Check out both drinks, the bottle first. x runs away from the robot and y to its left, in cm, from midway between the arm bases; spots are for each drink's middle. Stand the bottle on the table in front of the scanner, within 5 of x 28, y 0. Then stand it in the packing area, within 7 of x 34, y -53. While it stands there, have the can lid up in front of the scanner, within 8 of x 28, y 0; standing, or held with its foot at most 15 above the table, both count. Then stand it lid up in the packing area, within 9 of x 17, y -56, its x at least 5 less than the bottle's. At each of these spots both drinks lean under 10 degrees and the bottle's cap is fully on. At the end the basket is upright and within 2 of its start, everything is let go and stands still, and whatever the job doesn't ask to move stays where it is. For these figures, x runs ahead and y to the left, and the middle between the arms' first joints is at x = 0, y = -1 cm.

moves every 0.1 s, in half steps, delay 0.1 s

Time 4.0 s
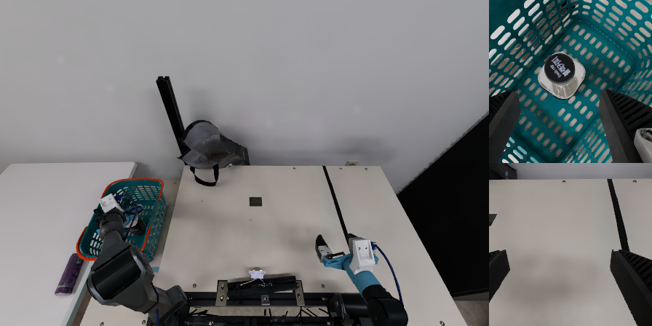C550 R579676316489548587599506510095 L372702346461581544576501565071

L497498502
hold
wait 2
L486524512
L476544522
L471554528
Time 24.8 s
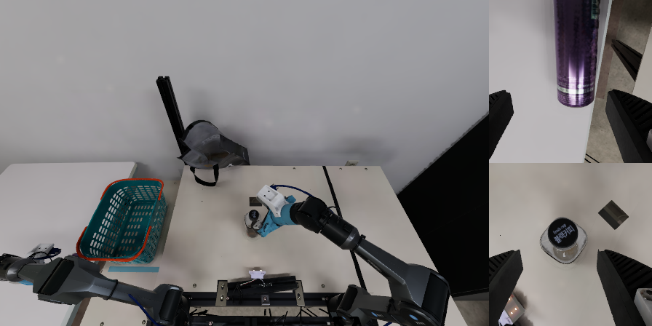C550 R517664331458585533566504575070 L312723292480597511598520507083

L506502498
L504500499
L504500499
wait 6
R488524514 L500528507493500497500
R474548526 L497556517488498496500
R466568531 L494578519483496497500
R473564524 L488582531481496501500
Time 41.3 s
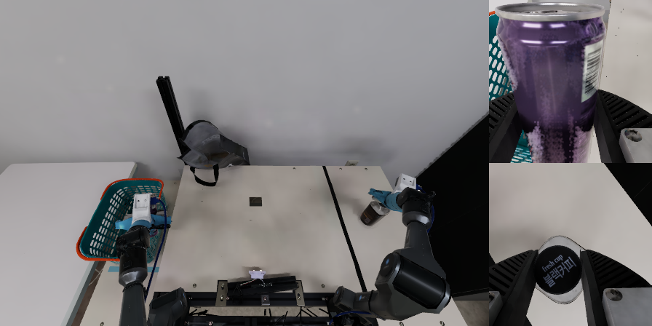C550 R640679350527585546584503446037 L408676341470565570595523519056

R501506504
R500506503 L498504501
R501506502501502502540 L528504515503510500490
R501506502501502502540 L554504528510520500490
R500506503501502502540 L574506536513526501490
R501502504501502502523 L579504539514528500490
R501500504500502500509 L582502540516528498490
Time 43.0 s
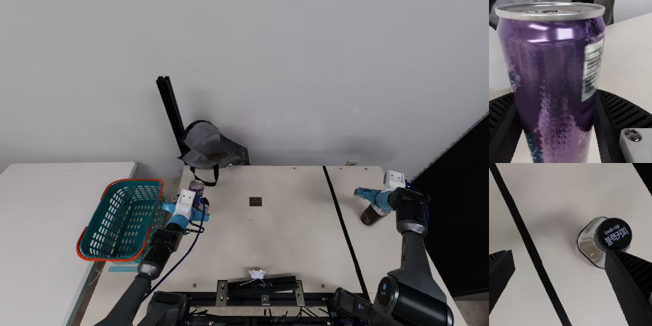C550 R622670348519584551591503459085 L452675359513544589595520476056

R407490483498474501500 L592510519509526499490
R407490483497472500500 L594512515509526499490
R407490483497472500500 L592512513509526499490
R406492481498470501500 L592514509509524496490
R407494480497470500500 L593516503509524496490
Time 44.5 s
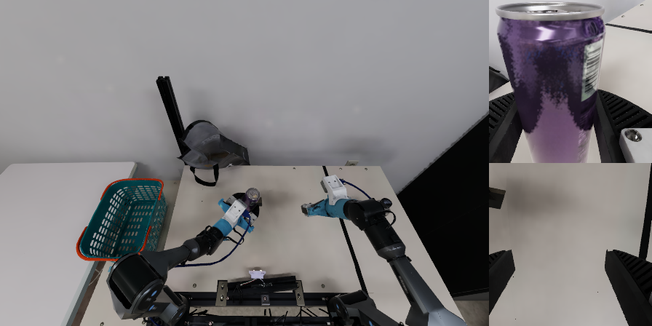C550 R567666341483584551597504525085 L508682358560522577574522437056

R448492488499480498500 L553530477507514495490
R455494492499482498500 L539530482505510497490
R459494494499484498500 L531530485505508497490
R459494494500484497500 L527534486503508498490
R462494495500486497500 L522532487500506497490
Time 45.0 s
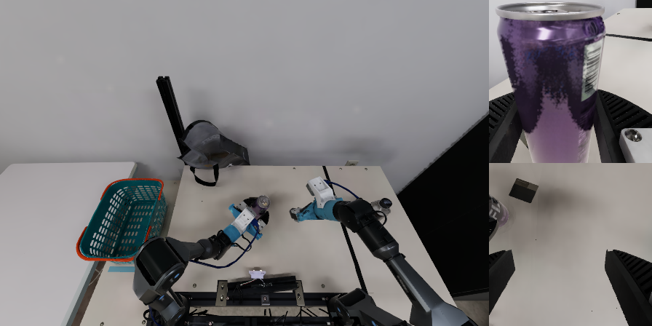C550 R555666339475584548592505539085 L518688355567516573569523431056

R469494495499490498500 L518528487500506497490
R477494499500492497500 L516524488500506497490
R486494500 L510518490
R494494502 L510520490
R500494503 L511522487
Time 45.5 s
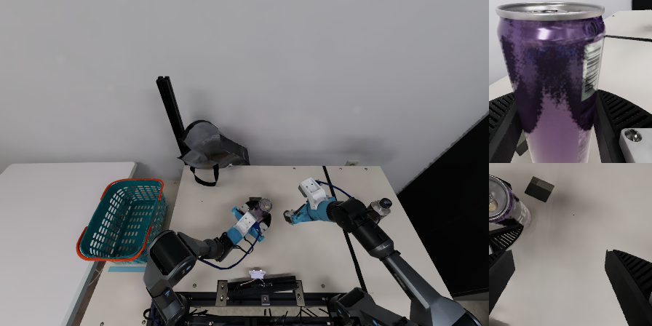C550 R550666338472584546589504546085 L521691354568513572568523430056

R500494503 L511526487500504500490
R501494502 L509528489
R501494502 L506522491
R500494503 L504516492
R501494502 L503512493
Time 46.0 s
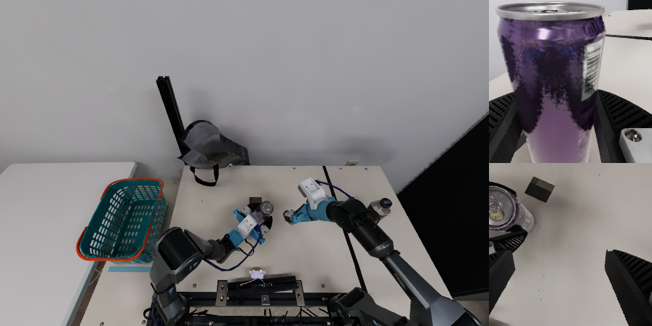C550 R550666338472584546589504546085 L522693353570512570567523429056

R501494502 L502512496
R500494503 L499512496
R500494503 L500510497
R501494502 L500508497
R501494502 L500508497
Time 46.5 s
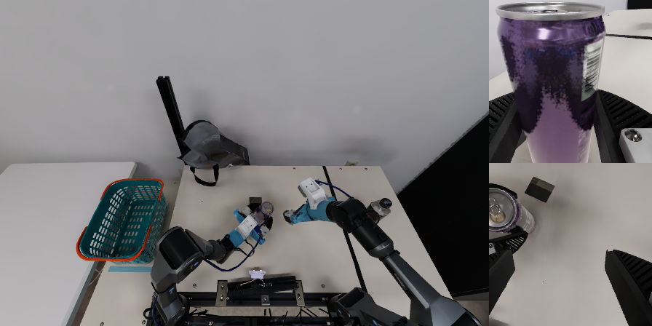C550 R550665338472584546589504546085 L522694352570513570567523429056

R501494502 L500508497
R501494502 L500508497
R501494502 L500508497
R501496502 L500506497
L500506497
L499504498
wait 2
L500502500500502500537
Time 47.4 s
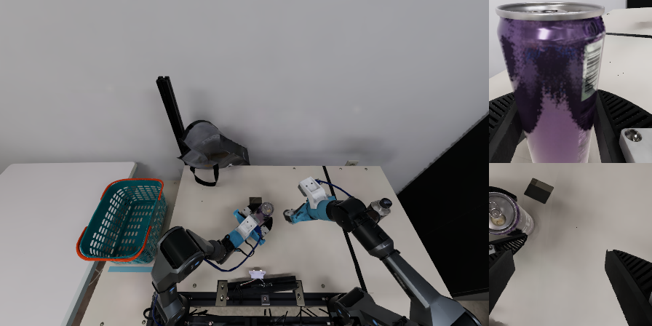C550 R550665339473584546589503546085 L522695352570513570567523429056

L500502500500500500537
L485484482484498499531
L467468464470496499512
L456458448461496501500
L451458444459496504500
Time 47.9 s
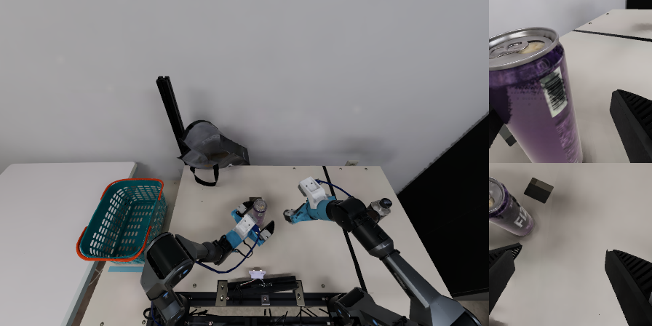C550 R550665339473585546589503546085 L520691349569518570568517428091

L451466441461498508500
R469504498500492500500 L447470439465498513500
R439510497500482500500 L444472439472498515500
R423512495501478502500 L444472442476498517500
R442506502502484503500 L464478459484500512500
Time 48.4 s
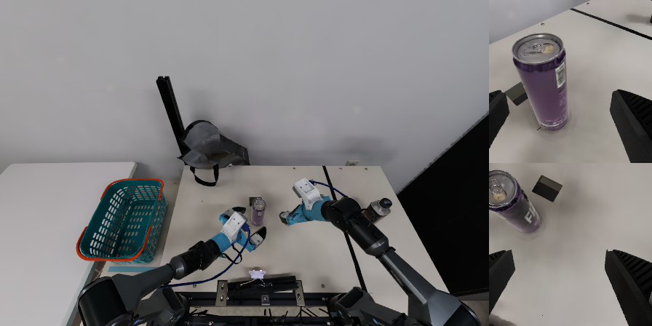C550 R545666338471586543586503551085 L509682338566536566570503428092

R448502503502486503500 L467480467487500509500
R449498504504486502500 L468482469491500509500
R449500504503486505500 L468480471493500507500
R453500504503488505500 L472482474493498507500
R462498505503490505500 L476484480495498506500
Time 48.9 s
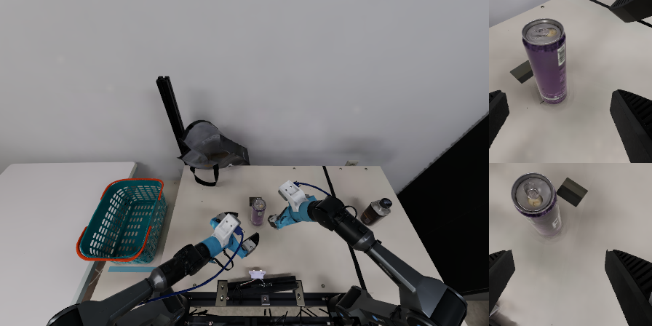C550 R535668337467586539580503560085 L502679330563545563570501429092

R468496503503492505500 L478486483496498505500
R470496502503492505500 L482486486
R472496502503492505500 L485486489498500504500
R475496503502494503500 L487486492
R478494503502494503500 L487488492
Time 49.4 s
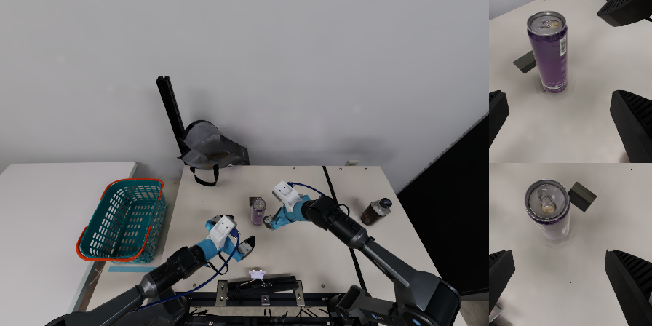C550 R530669337466586538577503563085 L498678327562549562570501429092

R481494501503496505500 L486488490498500504500
R487496502 L488490494
R490496503 L490492497
R491496501 L493492500
R491496501 L496492501
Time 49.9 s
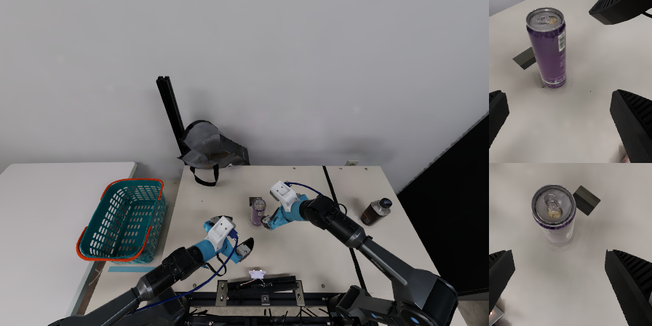C550 R529669338465585538576503565085 L497677325561550561570501428092

R493498500 L497490502
R493498500 L497490502
R494498502 L497492502
R494498502 L496492501
R493498500 L496492501
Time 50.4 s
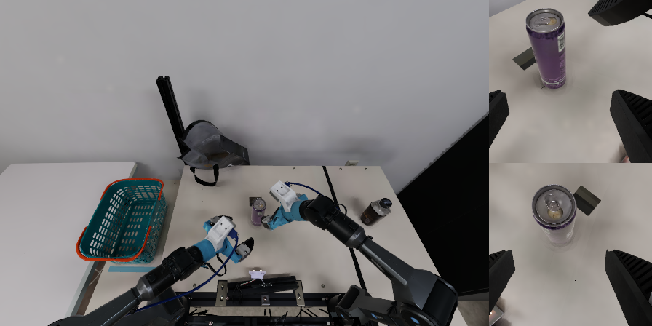C550 R528669338465585538576503565085 L497677325561550561570501428092

R493498500 L494494502
R494498502 L494492502
R494498502 L495492503
R494498502 L497492502
R476516517 L494492502
R457534533 L494492502
R448550544 L495492503
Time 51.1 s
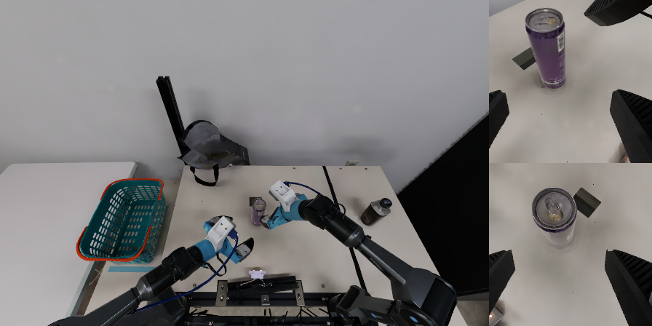C550 R527670339464585538576503565085 L497677325562550561570501428092

R461536532 L497492502
R469532529 L496492501
R472528527 L494492502
R474530528 L495492503
R476528525 L495492503
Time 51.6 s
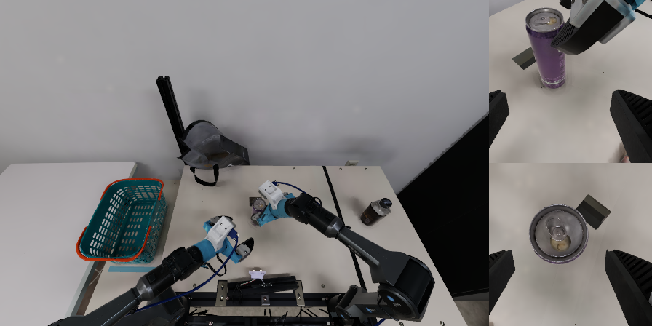C550 R520679345464585537576504565085 L497677325562550561570501428092

R481524521 L497492502
R484518519 L495492503
R489510515 L495492503
R491508511 L495492503
R491508511 L497492502
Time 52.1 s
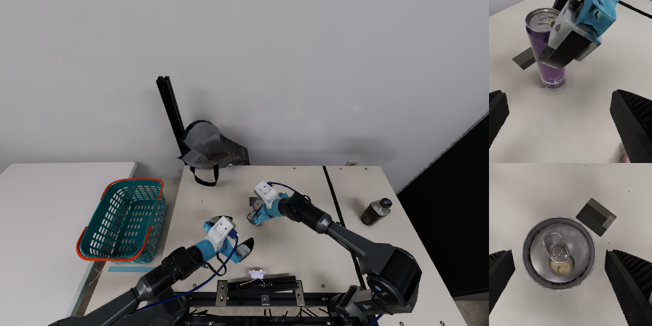C550 R517685348464585537576504565085 L497677325562550561570501428092

R490508514 L497492502
R490510514 L495492503
R491508511 L495492503
R494504509 L495492503
R497498507 L496492501
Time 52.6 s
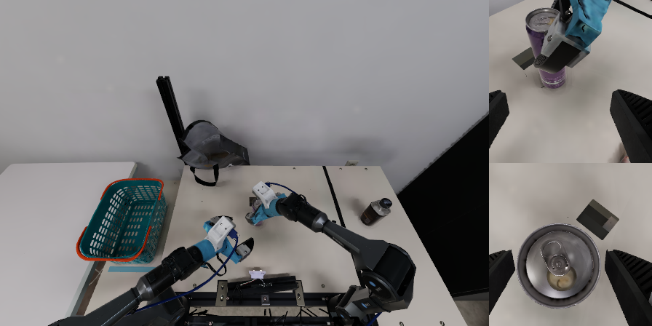C550 R515687349464585537576504565085 L497677325562550561570501428092

R496496505 L497492502
R498496504 L495492503
R498496504 L495492503
R498496504 L495492503
R498496504 L495492503
R498496504 L495492503
R498498504 L496492501
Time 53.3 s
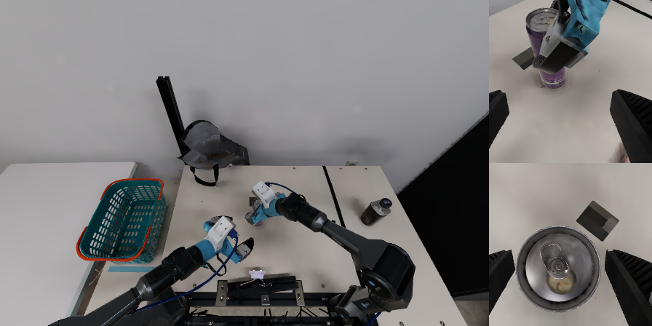C550 R515687350463585538576504565085 L497677325562550561570501428092

L497492502
L495492503
L495492503
L495492503
R502500499500500500460 L496492501
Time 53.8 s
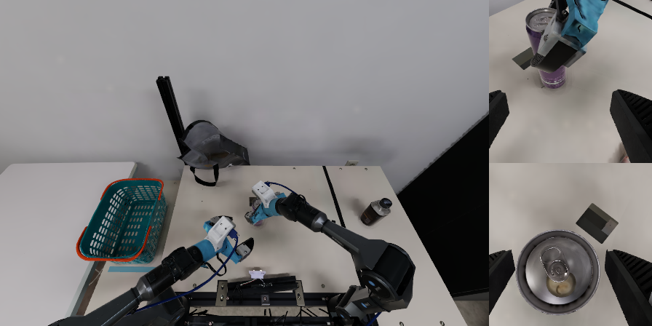C550 R515687350463585538576504565085 L497677325562550561570501428092

R502500499500500500460 L496492501
R502500499500500500460 L495494503
R502500499499500498460 L495494503
R502500499499500498460 L495492503
R502498499500500500460 L497492502
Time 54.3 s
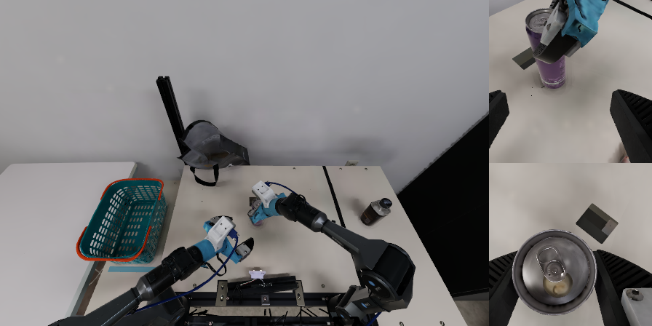C550 R515687350463585538576504565056 L497677325561550561570501428092

R528468495500504500490 L495492503
R556440490499510498490 L495492503
R568442486499512498490 L495494503
R565456488500512500490 L496492501
R553474492500510500490 L496492501
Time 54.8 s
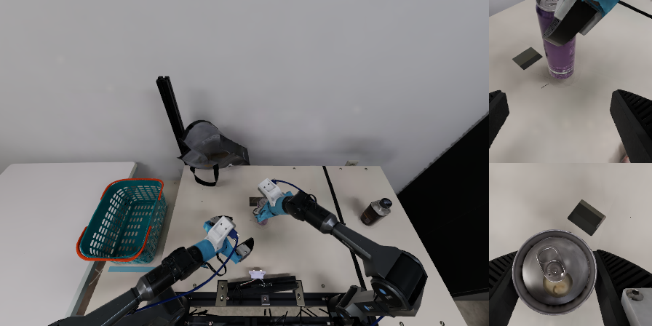C550 R521680349464584540578503562056 L497677325562550561570501428092

R545490490497508500490 L497492502
R539496489496508498490 L495492503
R534498489496506498490 L495492503
R528498488496504498490 L495492503
R527498490497504500490 L495494503
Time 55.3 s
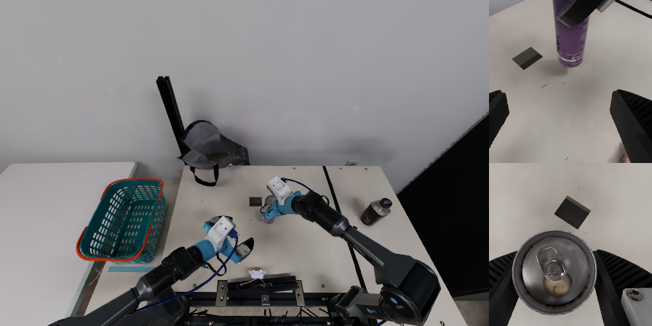C550 R527677348466584542581503559056 L497677325562550561570501428092

R527496490497506500490 L495492503
R527496490 L495492503
R520498491 L496492501
R516500491 L497492502
R510502490 L495494503
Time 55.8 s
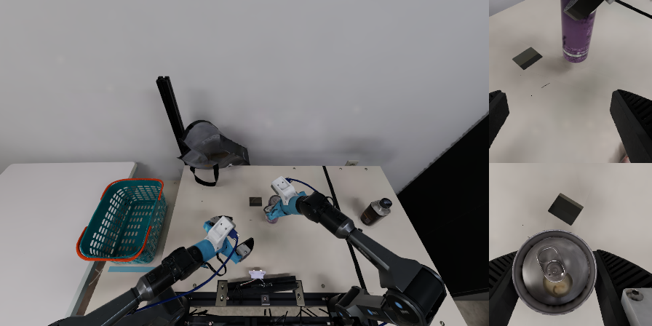C550 R531676348467584543582503557056 L497677325562550561570501428092

R509502491 L495492503
R509500491 L495492503
R509500491 L496492501
R509500491 L497492502
R509500491 L495492503
R509500491 L495494503
R505500494 L495494503
R504502495 L496492501
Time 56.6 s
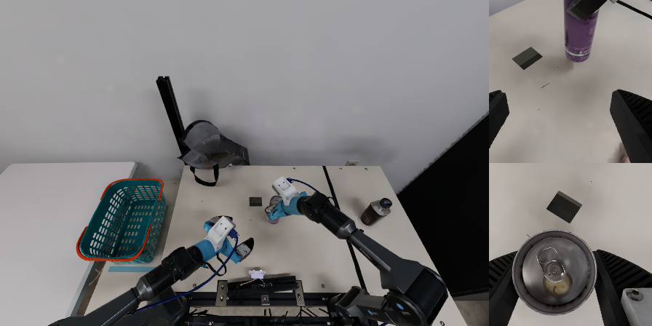C550 R532676347468584543583503556056 L497677325562550561570501428092

L497492502
L495494503
L495492503
L495492503
R528498495500508500490 L497492502
R559496490500514500490 L495492503
R581496487500520500490 L495492503
R587498485500522500490 L494492502
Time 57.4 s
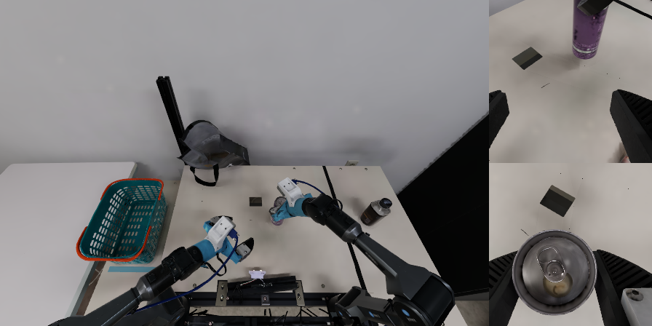C550 R538676346470584544585503553056 L497677325562550561570501428092

R587500485500524500490 L496492501
R586500486500524500490 L497494502
R586502486500526500490 L495492503
R586502483500526500490 L495492503
R586502483498528501490 L495494503
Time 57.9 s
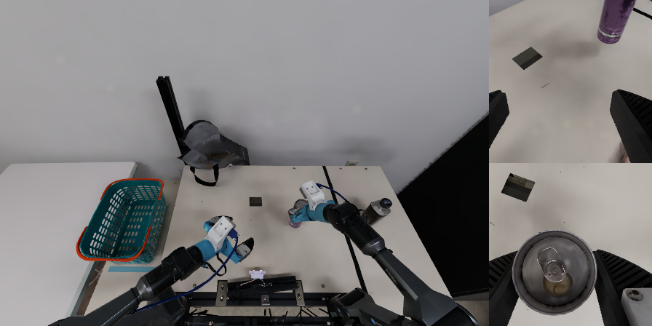C550 R556675342478584549593503537056 L497677325562550561570501428092

R587502480497528500490 L497492502
R587500480499530498490 L495492503
R584502480500530500490 L495494503
R584502477500532500490 L494492502
R586502476500534500490 L497492502
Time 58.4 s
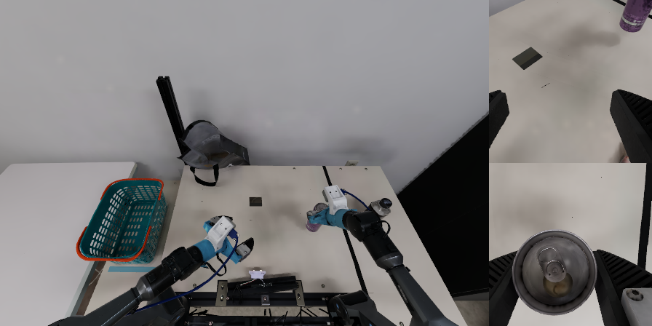C550 R574675338489584553599503516056 L497677325562550561570501428092

R581502477498532501490 L497494502
R581502477498534501490 L497492502
R581500477500534500490 L495492503
R571500476500530500490 L495494503
R573500475500532500490 L495494503
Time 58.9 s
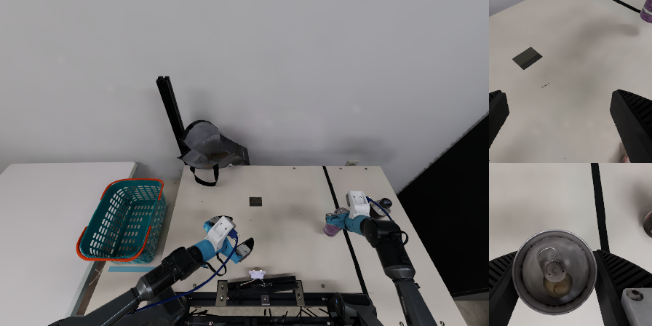C550 R591675332502584554600503491056 L497677325562550561570501428092

R576502473498534501490 L495492503
R569502476498532501490 L497492502
R569502476498532501490 L497492502
R572500474500534500490 L495492503
R566500475500530500490 L495492503
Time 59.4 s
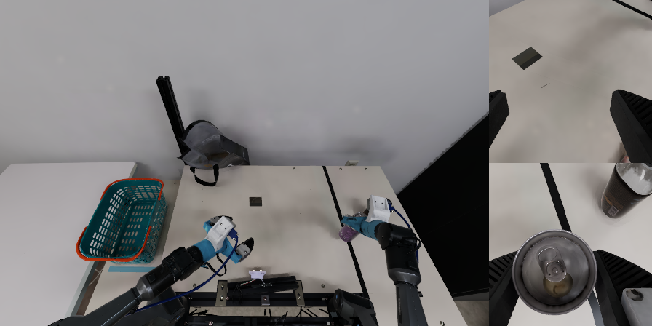C550 R605675327515584552595504468056 L497677325562550561570501428092

R569500473500532500490 L495492503
R574500472500534500490 L497492502
R569500476500530500490 L496494501
R571502476500530500490 L495492503
R579502476500532500490 L495492503
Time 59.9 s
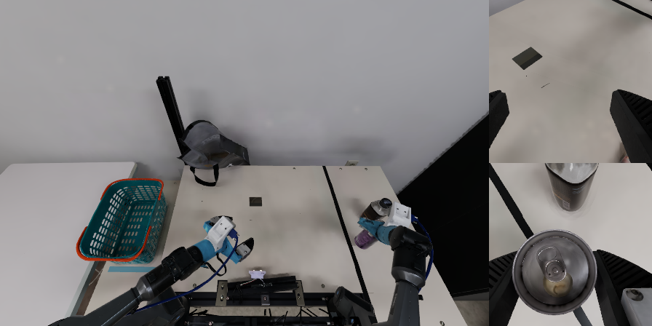C550 R619676320526585546584503446056 L497677325562550561570501428092

R581500479502532499490 L495494503
R585502482503530498490 L496494501
R588504482504530495490 L496494501
R586506483504528495490 L495492503
R565502491502520496490 L495492503
